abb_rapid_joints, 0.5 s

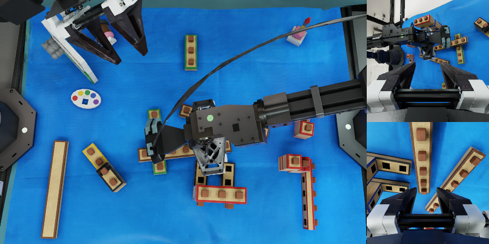R joints 6 24 0 -1 76 0, -41 -59 56, 3 -18 -98, 99 12 1, 40. L joints 33 -5 0 131 -89 -48, 53 99 325, -60 -46 -65, -1 82 -58, 51. Camera -163 15 770, 23 -1 -97, 0 -100 1
T_ROB_R: MoveAbsJ [6.3,24.4,-0.2,-1.3,75.6,-0.3], vmax, fine, tool0;
T_ROB_R: g_MoveTo 40.3;
T_ROB_L: MoveAbsJ [32.6,-4.7,0.4,130.9,-89.5,-48.2], vmax, fine, tool0;
T_ROB_L: g_MoveTo 51.2;

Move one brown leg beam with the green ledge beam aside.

T_ROB_R: MoveAbsJ [6.7,24.1,4.3,-0.3,68.8,-0.9], vmax, fine, tool0;
T_ROB_R: g_MoveTo 39.5;
T_ROB_L: MoveAbsJ [32.6,-4.7,0.5,130.8,-89.5,-48.2], vmax, fine, tool0;
T_ROB_L: g_MoveTo 51.7;
